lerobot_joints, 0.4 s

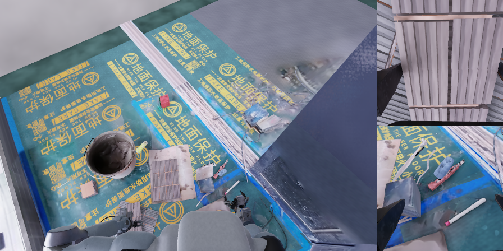R joints -115 71 28 122 13 -15 2, 288 -206 222, 78 14 -61, 16 -99 -2, 101. L joints 57 -15 50 -93 -103 10 -20, 112 430 18, 1 -1 -100, 18 -98 2, 97. Camera 57 42 1520, 48 2 -88, 0 -100 -2
{"right_j1.pos": -114.7, "right_j2.pos": 70.7, "right_j3.pos": 27.6, "right_j4.pos": 122.3, "right_j5.pos": 12.6, "right_j6.pos": -14.6, "right_j7.pos": 2.3, "right_grip.pos": 100, "left_j1.pos": 56.7, "left_j2.pos": -15.1, "left_j3.pos": 50.0, "left_j4.pos": -92.7, "left_j5.pos": -102.7, "left_j6.pos": 10.4, "left_j7.pos": -19.6, "left_grip.pos": 96}

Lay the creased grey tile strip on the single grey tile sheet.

{"right_j1.pos": -114.7, "right_j2.pos": 70.7, "right_j3.pos": 27.6, "right_j4.pos": 122.3, "right_j5.pos": 12.6, "right_j6.pos": -14.6, "right_j7.pos": 2.3, "right_grip.pos": 100, "left_j1.pos": 57.0, "left_j2.pos": -15.4, "left_j3.pos": 50.3, "left_j4.pos": -91.6, "left_j5.pos": -102.4, "left_j6.pos": 10.6, "left_j7.pos": -19.4, "left_grip.pos": 55}
